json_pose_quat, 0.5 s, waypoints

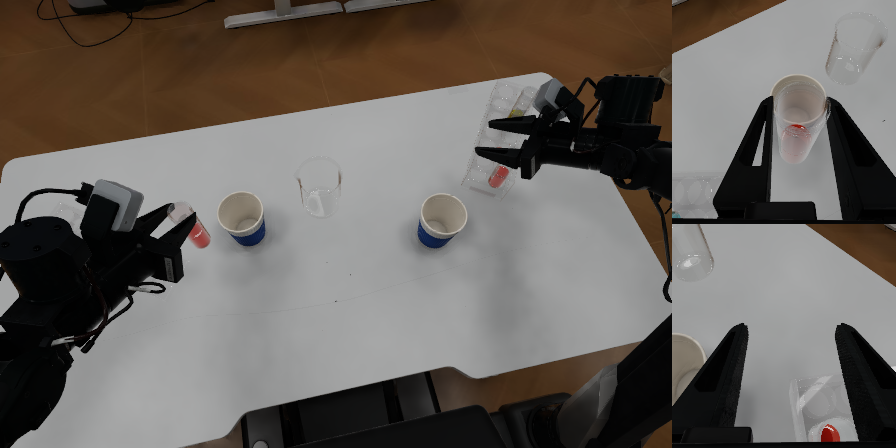R 435 -308 171, 61 68 -42, 75 -67 0, 52. L 361 169 228, 74 -52 -43, -58 -82 -1, 29. Camera 91 16 702, 42 -9 -90, -20 -98 0
{"right": {"position": [0.435, -0.308, 0.171], "rotation": [0.220, -0.769, -0.344, -0.492], "gripper": 0.052}, "left": {"position": [0.361, 0.169, 0.228], "rotation": [0.159, 0.804, -0.257, 0.511], "gripper": 0.029}}

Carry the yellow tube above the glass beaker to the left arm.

{"right": {"position": [0.487, -0.461, 0.129], "rotation": [0.090, -0.831, -0.146, -0.530], "gripper": 0.053}, "left": {"position": [0.354, 0.268, 0.203], "rotation": [0.007, 0.844, -0.015, 0.537], "gripper": 0.000}}
